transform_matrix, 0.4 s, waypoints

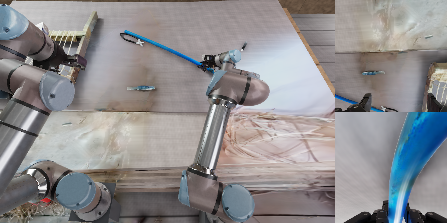R 929 -212 52, 45 55 -70, -86 47 -19, 26. L 377 340 526, 47 0 -88, -1 100 0, 88. Camera -140 -29 1063, 55 2 -84, 6 -100 2
right matrix: -0.224 -0.864 0.451 0.929 -0.690 0.467 0.553 -0.212 -0.689 -0.187 -0.700 0.052; gripper: 0.026
left matrix: -0.882 -0.005 0.472 0.377 -0.005 1.000 0.002 0.340 -0.472 0.000 -0.882 0.526; gripper: 0.088

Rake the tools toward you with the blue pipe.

right matrix: -0.086 -0.938 0.335 0.909 -0.727 0.289 0.623 -0.216 -0.682 -0.189 -0.707 0.054; gripper: 0.000
